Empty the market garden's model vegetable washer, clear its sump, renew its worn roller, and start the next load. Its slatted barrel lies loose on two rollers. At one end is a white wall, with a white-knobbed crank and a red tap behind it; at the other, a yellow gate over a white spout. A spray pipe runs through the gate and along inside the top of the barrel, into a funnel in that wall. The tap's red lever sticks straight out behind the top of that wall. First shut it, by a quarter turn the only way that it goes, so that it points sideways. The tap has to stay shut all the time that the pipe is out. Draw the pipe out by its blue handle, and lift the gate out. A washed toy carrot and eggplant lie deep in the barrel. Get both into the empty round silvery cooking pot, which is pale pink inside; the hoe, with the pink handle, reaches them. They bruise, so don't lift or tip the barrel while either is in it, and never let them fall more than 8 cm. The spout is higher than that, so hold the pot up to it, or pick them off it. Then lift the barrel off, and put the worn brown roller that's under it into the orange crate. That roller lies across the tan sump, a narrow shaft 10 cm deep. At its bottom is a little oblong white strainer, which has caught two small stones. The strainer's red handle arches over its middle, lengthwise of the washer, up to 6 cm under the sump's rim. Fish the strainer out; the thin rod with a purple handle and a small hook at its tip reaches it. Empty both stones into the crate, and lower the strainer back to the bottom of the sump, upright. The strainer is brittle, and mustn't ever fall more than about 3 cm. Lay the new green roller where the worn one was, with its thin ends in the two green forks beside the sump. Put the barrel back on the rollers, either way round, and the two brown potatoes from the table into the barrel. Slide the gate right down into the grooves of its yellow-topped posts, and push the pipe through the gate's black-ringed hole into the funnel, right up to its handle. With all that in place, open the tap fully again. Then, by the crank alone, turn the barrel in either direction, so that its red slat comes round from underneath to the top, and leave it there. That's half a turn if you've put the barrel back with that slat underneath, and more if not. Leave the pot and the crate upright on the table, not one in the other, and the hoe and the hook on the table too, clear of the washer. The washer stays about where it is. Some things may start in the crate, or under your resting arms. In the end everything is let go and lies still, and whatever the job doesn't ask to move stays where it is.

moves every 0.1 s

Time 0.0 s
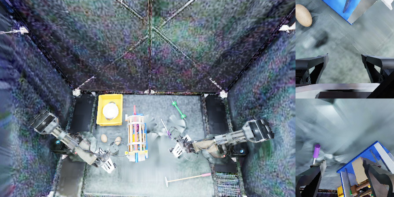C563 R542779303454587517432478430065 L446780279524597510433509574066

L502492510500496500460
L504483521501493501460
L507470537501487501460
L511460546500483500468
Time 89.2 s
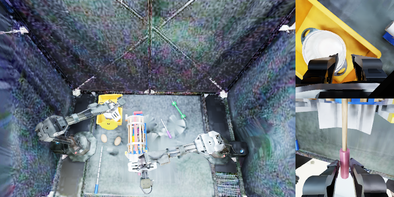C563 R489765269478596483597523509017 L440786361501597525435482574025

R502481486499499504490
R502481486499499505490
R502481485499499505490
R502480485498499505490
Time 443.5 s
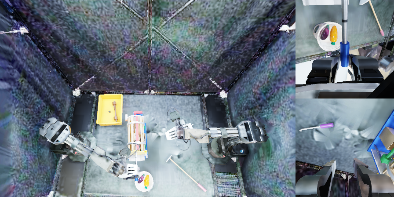C563 R543749319488594533405500468030 L487757257546588485411546497017

L501491526
L501491524
L502492515
L501492512
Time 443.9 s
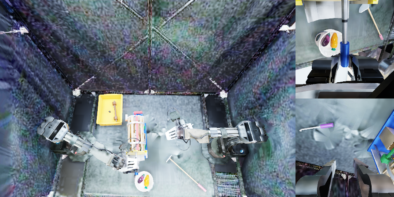C563 R543749319488594533405500468030 L487757264546588486411546497017

L501491511
L502491512
L503491512
L502492511
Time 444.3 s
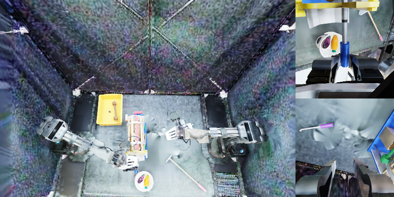C563 R543749319488594533405500468030 L486757267546588486411546497017

L502492510
L502493509
L502491509
L502492508
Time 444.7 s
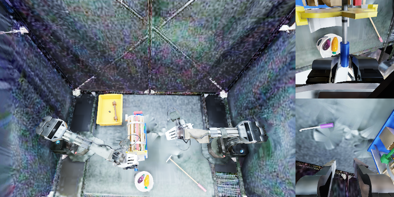C563 R543749319488594533405500468030 L486757269546588485411546497017

L503492505
L503492504
L502492504
L502492504
L503491503
L503492503
L503491503
L503492503
L503492503
L503492503
L503492503
L503492503
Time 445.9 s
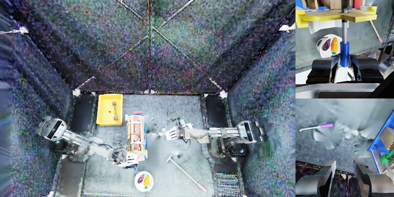C563 R543749319488594533405500468030 L486757269547587485412547497017

L503493502
L502494501
L502495501
L502495501
L501496501
L502495501
L502497500
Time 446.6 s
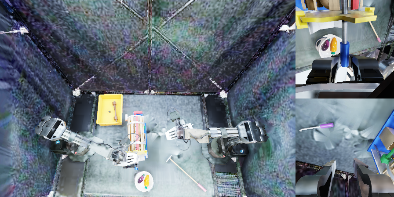C563 R543749319488594533405500468030 L486756270547587485412547497017

L502497501
L502496501
L502497500
L502497500
L501498500
L501497500
L501498502
L500500504
L500500505
L499502506
L499503506
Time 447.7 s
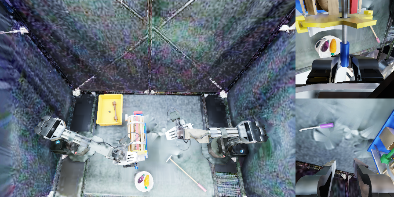C563 R543749319488594533405500468030 L487756271548586485412548497017

L499502506
L499502507
L499501507
L500501507
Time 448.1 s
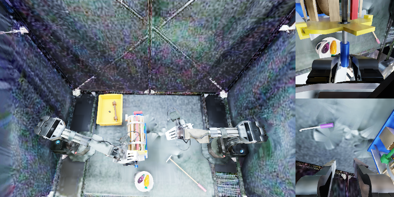C563 R543749319488594533405500468030 L486756273548587485412548497017

L499501506
L499501506
L499501506
L500501507
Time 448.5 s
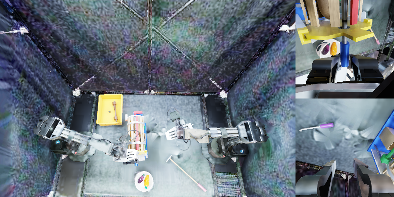C563 R543749319488594533405500468030 L486756275548587485412548497017

L500501507
L500500506
L499500506
L499500507
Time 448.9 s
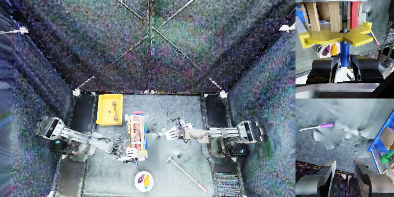C563 R543749319488594533405500468030 L486756277548586485412548497017

L499500508
L500502508
L500501507
L500501507
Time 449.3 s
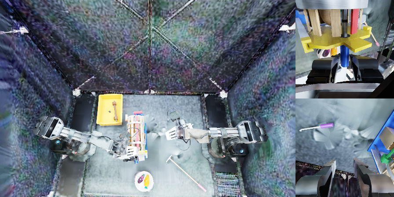C563 R543749319488594533405500468030 L486756278548587485412548496017

L500501508
L500500509
L500501509
L500501507
